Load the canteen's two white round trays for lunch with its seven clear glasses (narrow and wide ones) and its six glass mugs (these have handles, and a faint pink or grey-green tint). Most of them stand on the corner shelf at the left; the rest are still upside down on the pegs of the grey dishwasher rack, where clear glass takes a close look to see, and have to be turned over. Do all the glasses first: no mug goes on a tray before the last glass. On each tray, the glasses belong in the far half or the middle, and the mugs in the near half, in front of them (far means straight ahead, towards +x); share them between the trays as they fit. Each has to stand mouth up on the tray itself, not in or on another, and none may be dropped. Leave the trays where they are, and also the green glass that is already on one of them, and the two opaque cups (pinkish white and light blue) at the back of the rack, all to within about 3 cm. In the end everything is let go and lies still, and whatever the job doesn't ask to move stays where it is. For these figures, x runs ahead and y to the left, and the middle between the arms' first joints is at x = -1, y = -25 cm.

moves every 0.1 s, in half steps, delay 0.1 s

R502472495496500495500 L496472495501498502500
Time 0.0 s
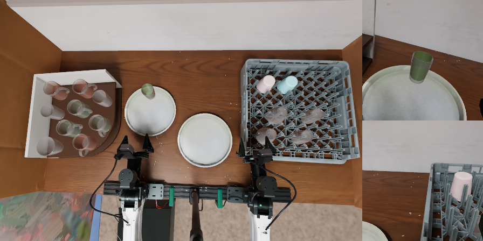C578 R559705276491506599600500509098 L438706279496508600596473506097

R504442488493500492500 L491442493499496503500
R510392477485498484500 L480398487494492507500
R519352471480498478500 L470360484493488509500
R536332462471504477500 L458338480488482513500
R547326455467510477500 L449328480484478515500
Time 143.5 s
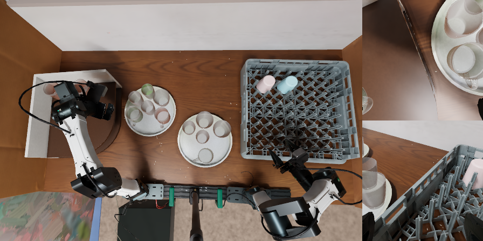C578 R581704268449525582585498553072 L401701310503591541597506477094

L386456485500390489500
L385462482500388489500
L387460481503398492500
L391456481505406496500
L406482486503424497500
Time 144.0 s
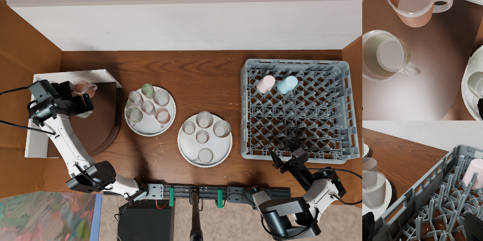C578 R581704268449525582585498553072 L379692309482592536591501542094

L421512491499436496500
L449536490495454493500
L467546492493466494500
L480530493497478497500
L486520491497486497500
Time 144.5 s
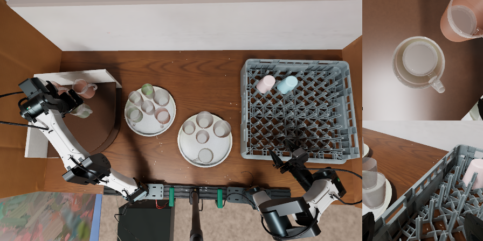C578 R581704268449525582585498553072 L367695308474593527573500569094

L488514492497492499500
L489512494
L491512493
L491508493
L491506495
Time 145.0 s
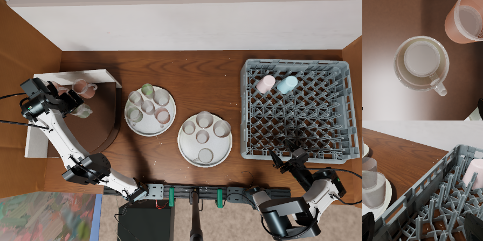C578 R581704268449525582585498553072 L366696308473593526570500571094

L491504495
L495506498
L497504499
hold
hold
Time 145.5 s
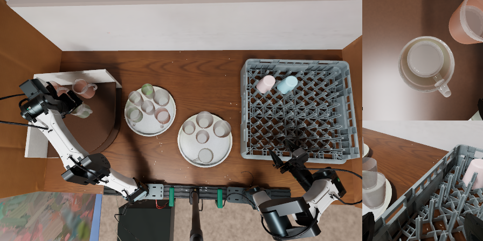C578 R581704268449525582585498553072 L365697307473593525569501572094

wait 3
L498518505
L495534509
L492560512
L489574515
L489572515
L492562512
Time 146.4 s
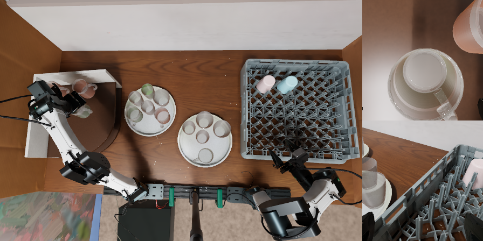C578 R581704268449525582585498553072 L362708310473593526569501572094

L493546509
L496534506
L498516505
L501506502
hold
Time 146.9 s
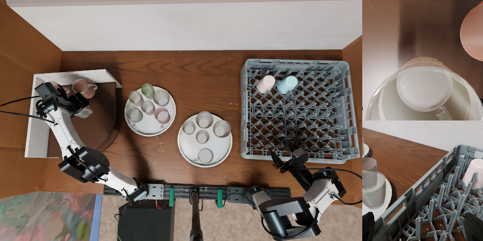C578 R581704268449525582585498553072 L361716312473593525569501572094

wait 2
L499488503503500501493
L498478505505500502493
L498478505505500502486
L498480505505500502486
L498480505505500502486
